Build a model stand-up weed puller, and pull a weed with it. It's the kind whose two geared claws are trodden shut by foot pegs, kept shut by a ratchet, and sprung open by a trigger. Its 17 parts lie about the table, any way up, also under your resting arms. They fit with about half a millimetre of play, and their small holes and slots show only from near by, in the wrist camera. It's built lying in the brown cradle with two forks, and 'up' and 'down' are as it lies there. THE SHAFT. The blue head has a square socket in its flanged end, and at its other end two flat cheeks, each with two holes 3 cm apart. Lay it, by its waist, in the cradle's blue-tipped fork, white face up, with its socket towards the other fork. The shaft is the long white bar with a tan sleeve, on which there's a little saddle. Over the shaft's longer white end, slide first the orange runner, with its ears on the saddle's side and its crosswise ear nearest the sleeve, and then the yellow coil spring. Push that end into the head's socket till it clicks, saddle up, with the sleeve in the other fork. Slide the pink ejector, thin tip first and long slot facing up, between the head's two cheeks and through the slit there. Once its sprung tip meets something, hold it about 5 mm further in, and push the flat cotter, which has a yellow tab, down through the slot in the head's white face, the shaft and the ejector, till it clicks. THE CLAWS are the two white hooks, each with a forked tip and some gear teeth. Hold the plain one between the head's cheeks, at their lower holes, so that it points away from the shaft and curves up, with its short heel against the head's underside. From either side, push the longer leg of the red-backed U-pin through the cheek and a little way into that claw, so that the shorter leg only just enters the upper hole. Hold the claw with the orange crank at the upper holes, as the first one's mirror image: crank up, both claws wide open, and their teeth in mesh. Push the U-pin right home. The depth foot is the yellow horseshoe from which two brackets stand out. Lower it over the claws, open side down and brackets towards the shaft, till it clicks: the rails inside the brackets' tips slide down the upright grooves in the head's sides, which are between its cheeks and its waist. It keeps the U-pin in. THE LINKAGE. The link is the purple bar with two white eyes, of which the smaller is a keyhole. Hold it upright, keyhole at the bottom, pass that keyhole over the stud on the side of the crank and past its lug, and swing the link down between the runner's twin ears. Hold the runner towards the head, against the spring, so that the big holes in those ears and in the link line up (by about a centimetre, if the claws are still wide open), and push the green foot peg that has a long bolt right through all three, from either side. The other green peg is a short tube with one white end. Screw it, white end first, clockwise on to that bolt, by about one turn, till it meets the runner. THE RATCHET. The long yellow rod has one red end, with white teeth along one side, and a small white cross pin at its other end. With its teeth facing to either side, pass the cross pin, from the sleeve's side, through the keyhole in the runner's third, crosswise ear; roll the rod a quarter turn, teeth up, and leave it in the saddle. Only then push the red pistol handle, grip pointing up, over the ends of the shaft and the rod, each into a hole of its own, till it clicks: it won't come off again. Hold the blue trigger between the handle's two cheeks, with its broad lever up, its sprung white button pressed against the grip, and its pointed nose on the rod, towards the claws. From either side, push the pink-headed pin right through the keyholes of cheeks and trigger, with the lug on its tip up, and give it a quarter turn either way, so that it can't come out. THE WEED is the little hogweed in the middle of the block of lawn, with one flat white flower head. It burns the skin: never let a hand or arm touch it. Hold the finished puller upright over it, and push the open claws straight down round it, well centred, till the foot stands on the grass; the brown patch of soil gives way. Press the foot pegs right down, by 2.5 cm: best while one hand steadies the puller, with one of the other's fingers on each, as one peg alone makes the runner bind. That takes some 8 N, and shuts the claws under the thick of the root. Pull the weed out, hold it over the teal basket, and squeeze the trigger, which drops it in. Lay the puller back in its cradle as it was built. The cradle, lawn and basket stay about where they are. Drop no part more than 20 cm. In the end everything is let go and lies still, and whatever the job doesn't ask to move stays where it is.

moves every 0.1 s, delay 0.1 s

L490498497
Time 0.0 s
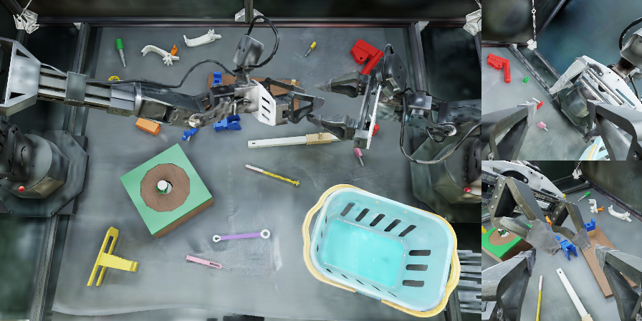C572 R531662330408523530534513593062 L530663336594523525466565568062

L479495494
L470486501502500502500
L465480508504501504500
L476485509503501504500
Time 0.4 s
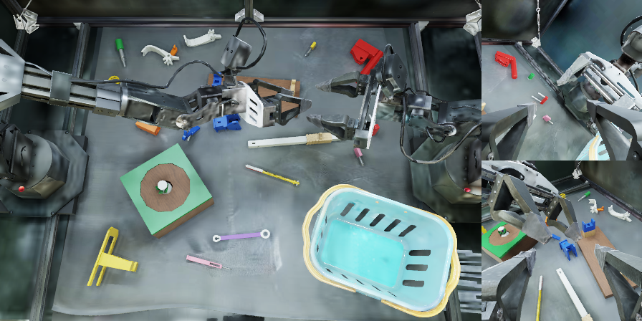C572 R531662330408523530534513593062 L523664335593527525464563569062

R509498497 L478488521504501506500
R518496495 L477490528505501509500
R517495495 L479491527505501509500
R510495492498498498500 L481485529506499506500
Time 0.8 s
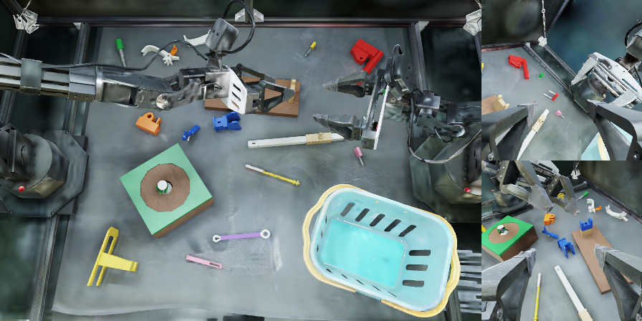C572 R535661329408523531534512593062 L516661341591534524460556573062

R504492491497497496500 L481480529507499503500
R500492491497497496500 L484479526506498501500
R486481496498497498500 L487497509500502506500
R473473501 L489515492495505511500
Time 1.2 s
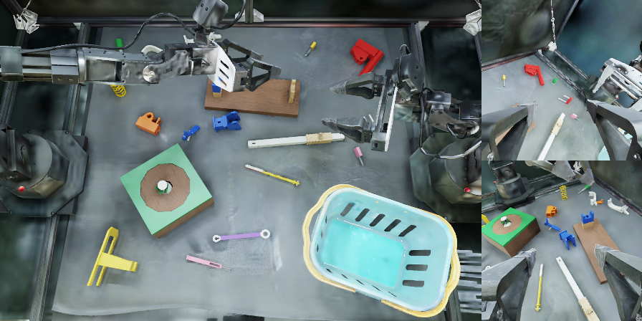C572 R537660327408528528532512594062 L510658350588538527456548576062

R475477503500499500500 L492515488495505510500
R488495497498497495500 L486500505501502507500
R499510491496496491500 L480486522508500505500
R503516489495495489500 L477479531510498504500
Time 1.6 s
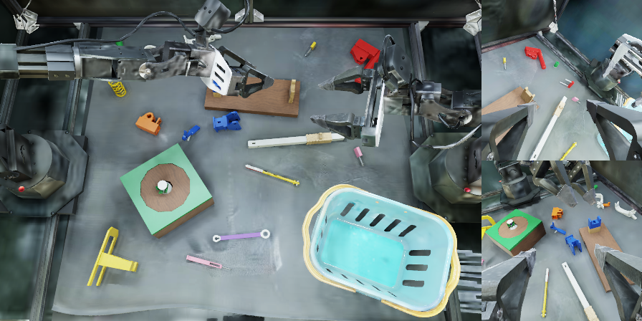C572 R532657326409534524529512595062 L507662348585548520456547576062

R490502496496497492500 L471483529508500506500
R477488505498498494500 L467486525507502509500
R469479510499499496500 L464488523505502510500
R469482511499499493500 L462491520504501511500
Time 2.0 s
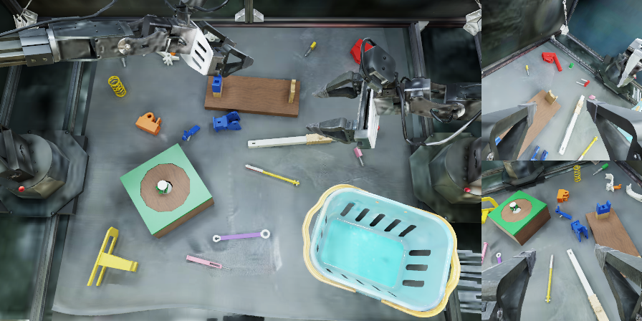C572 R528659325412545518526512596062 L497658357580555523452535581062

R469486510498498490500 L461490518504502511500
R471490510498497488500 L461490517504502511500
R473492513497498488500 L460490515503502510500
R475494515497499487500 L460489513503502510500
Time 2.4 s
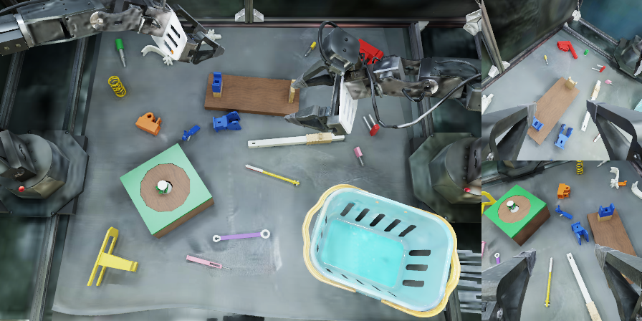C572 R518656328419557514524511597062 L483658362572565523450525583062

R476494516497499487500 L460490512503502510500
R479495518498500487500 L459490510503502510500
R481495519498501488500 L459490507502502510500
R483496520498501487500 L459490506502501510500
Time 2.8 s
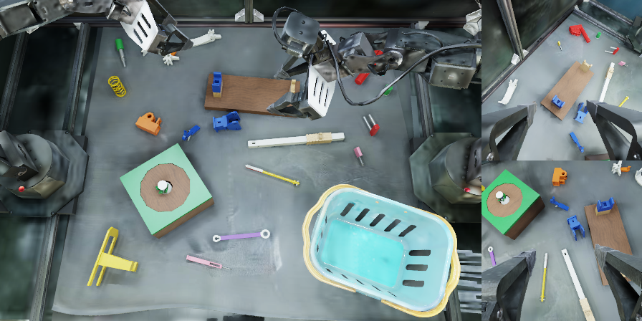C572 R510657333431571511524509597062 L468657365563574523450515585062

R485496522498502487500 L459490504501501510500
R487497524498503488500 L460491502501502510500
R489498525499503488500 L460490502501502509500
R491498526499503488500 L460491499500501509500
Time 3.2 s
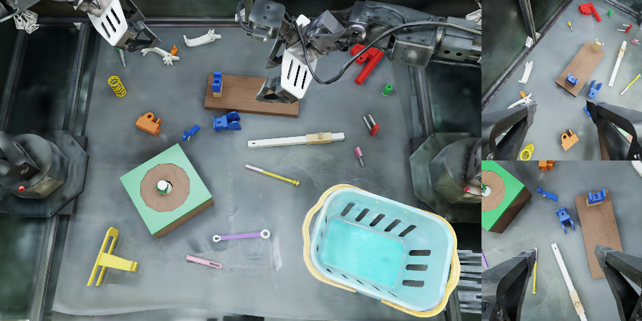C572 R505659340445583510527507596062 L454656365553582522451508587062

R493498526499504488500 L459492496499501509500
R495498526499505488500 L460492495499501509500
R497498526499505488500 L460492493498501509500
R499498526499505488500 L461492491498501509500
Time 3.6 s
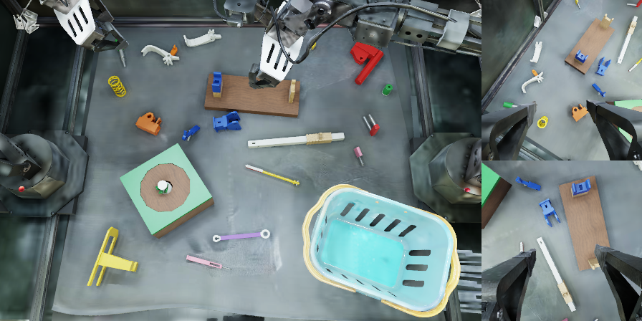C572 R502662348462592510531503595062 L439655363543588520452503588062

R500497526500506488500 L461492490498501509500
R502497527500507489500 L463492487497501509500
R503497524500506490500 L466492486497500508500
R503495521500506492500 L470493487497500507500
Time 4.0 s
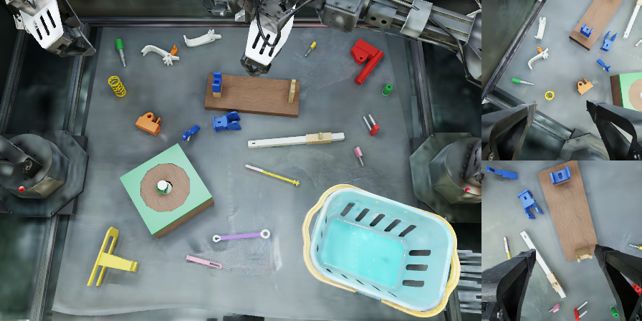C572 R502666356479597510537498593062 L425653359532593517454500589062

R503494518500505494500 L476494490497500506500
R501492511500503497500 L481495492497500504500
R500490507 L486495494498500503500
R499488503501502502500 L489495495498500503500
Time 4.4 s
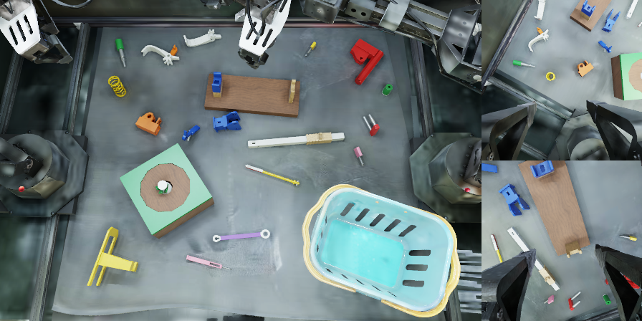C572 R503668361489599510540496591062 L416653354525596513454500589062

R499488503502502503500 L492496496
R499488502501501503500 L493496497
R499488502501501503500 L493496498499500502500
R499488502501501503500 L494497498
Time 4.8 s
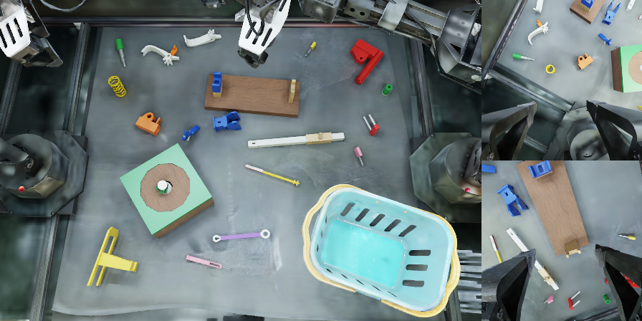C572 R503668362489599510541495591062 L413652352523597512454500589062

R499488502501501503500 L494497498498500502500
R499488502501501503500 L496497499
R499488502501501503500 L498497501
R499489501501501503500 L500497502
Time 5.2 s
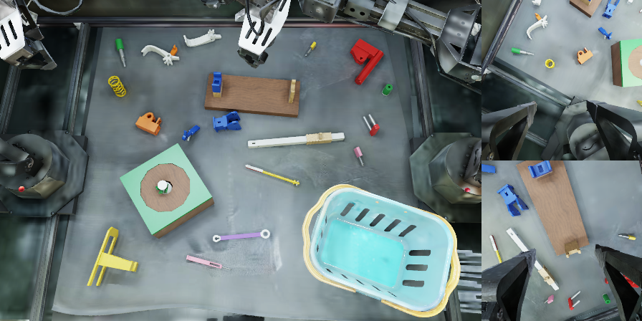C572 R503667362489599510541495591062 L411652351521597511454500589062

R499490501 L501497503
R500491500 L501497503
R500491501 L501498502
R500491501
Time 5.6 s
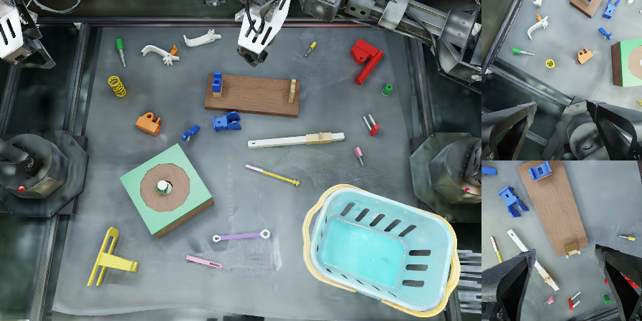C572 R503667362488599510541495591062 L411651351521597511454500589062

R500491501
R500493500
R500492500
R500493500
R500494500
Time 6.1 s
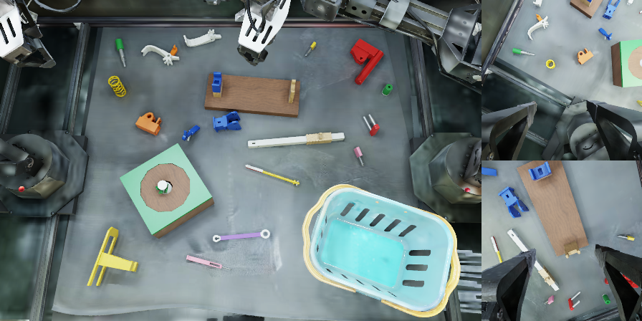C572 R503666362488599511541495591062 L411651351521597511454500589062

R500495500
R500495500
R500495500
R500495500
R500495500
R500496500
hold
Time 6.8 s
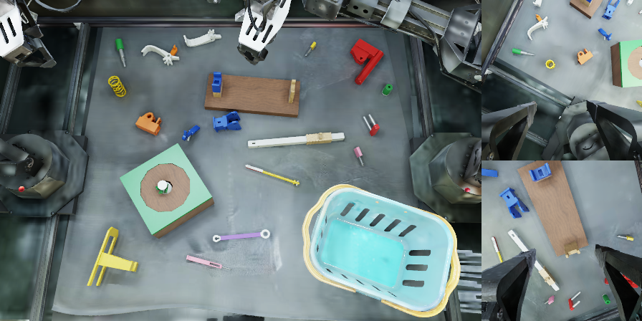C572 R503665362487599511542495591062 L411651351521597511454500589062

hold
hold
hold
R493511493500493499485
R486522485500486497485
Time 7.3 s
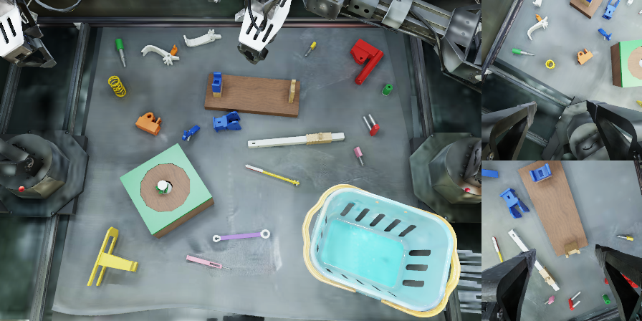C572 R503665362487598511541495591059 L411651351521597511454500589062

R487523485499487497491
R485530479498485496500
R483535476499483495500
R486534479499485495500
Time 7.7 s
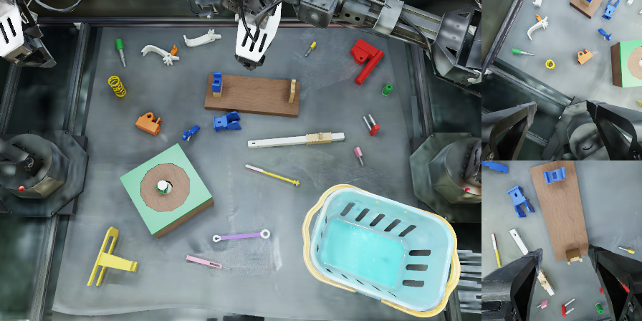C572 R499669358486599510527495596048 L411651351521597511454500589062

R486536475499484495500
R486537474499482495500
R489536476498484495500
R491538475498485494500
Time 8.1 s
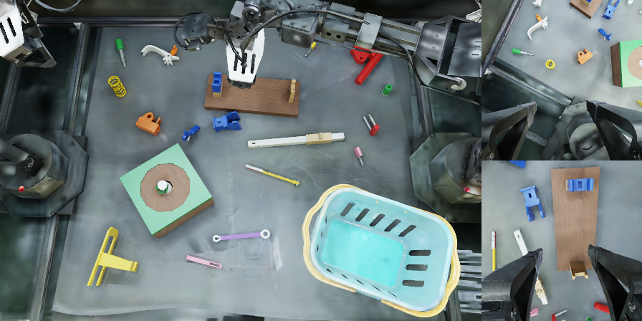C572 R493677352487599508509494599048 L411651351521597511454500589062

R492538476498485494500
R493537477498486494500
R496530480499489496500
R498527485499493497500
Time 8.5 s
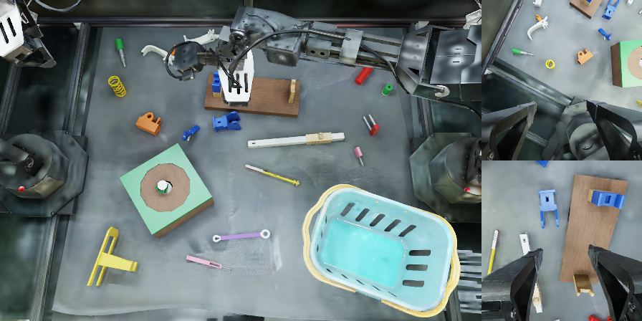C572 R490686346489599505493494600048 L411651351521597511454500589062

R500527490499496496500
R501527491499497496500
R502526492499497496500
R502524491499497497500
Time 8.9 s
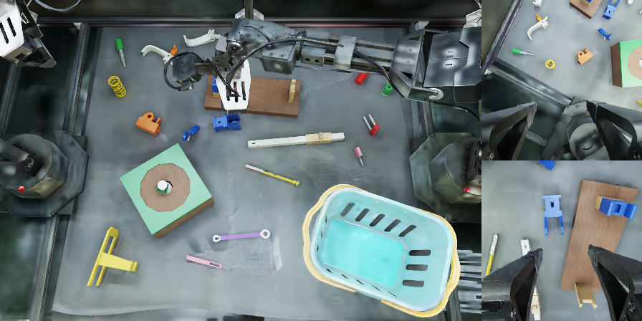C572 R489690345489599505490494599048 L411651351521597511454500589062

R503523491499497497500
R503523491499497496500
R502522491499496496500
R503520491499497496500
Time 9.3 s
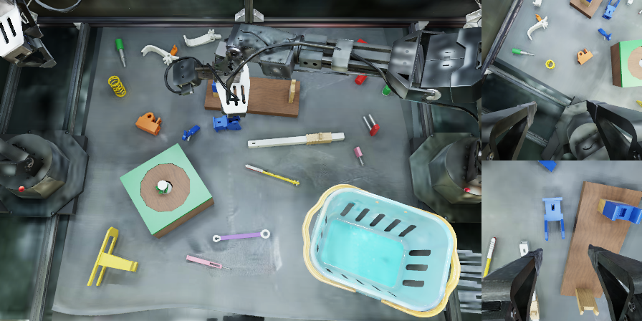C572 R488693344489599505489494599048 L411651351521597511454500589062

R503517491499497497500
R503515492499498497500
R504514492499498497500
R504513492499498496500
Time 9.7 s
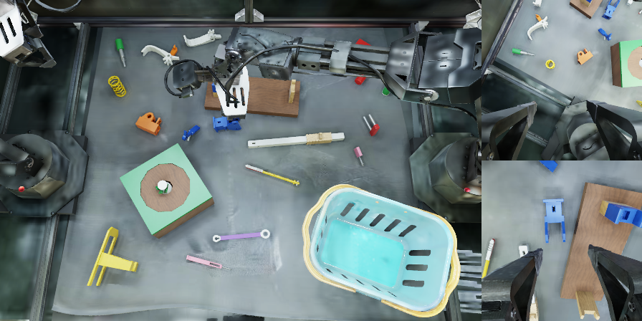C572 R488695344489599505489494599048 L411651351521597511454500589062

R503513492499498497500
R504513492499498496500
R503512492499498497500
R503512492499498497500
R503512492499497497500
R503512492499498497500
R503512492499498497500
R503512492499498497500
R503512492499498497500
R503512492499498497500
R503512492499498497500
R503510493499498497500
R502507496
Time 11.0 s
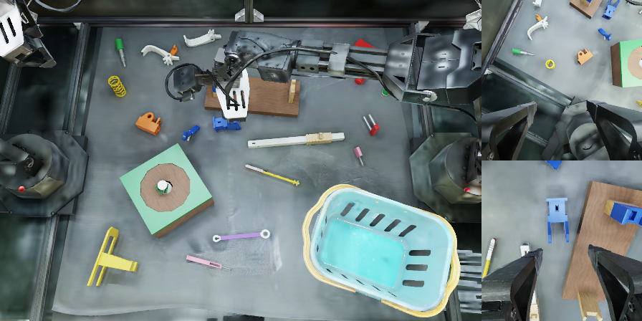C572 R489697343491600504488495599048 L411651351521597511454500589062

R502504498
R501503499
R501503499
R501502499
R501502499
hold
R501511499
R501519499
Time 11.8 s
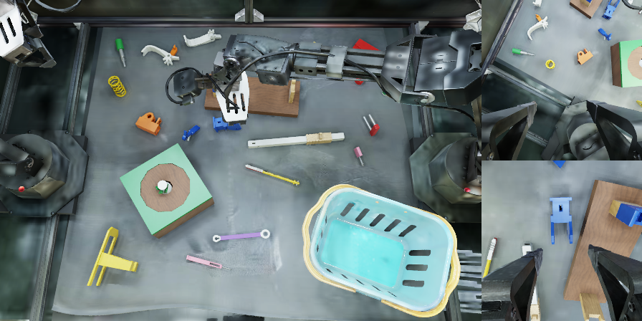C572 R489698342492600503487496599048 L411651351521597511454500589062

R501517499
R501516499
R500515499
R500512499
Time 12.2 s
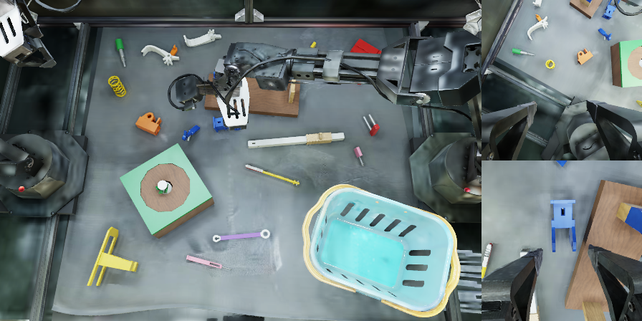C572 R489704342492600503487496599048 L411651351521597511454500589062

R500511499
R500510499
R500510500
R499509500
